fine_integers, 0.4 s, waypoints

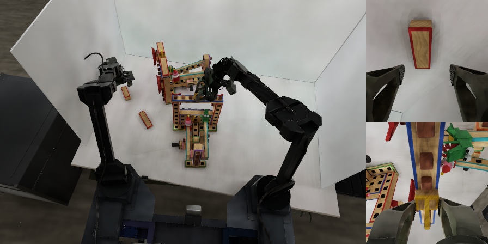R 372 4 239, -3 47 -88, -100 -4 1, 30. L 525 405 70, 25 12 -96, -47 88 -1, 61. Camera -197 31 996, 50 3 -87, 7 -100 1
37201,432,23932,-19882,19219,5123,3045,52526,40461,6958,-6898,27831,830,6137

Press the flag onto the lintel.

37041,445,23034,-19902,19437,5292,0,52364,40415,6650,-6948,27869,988,6118
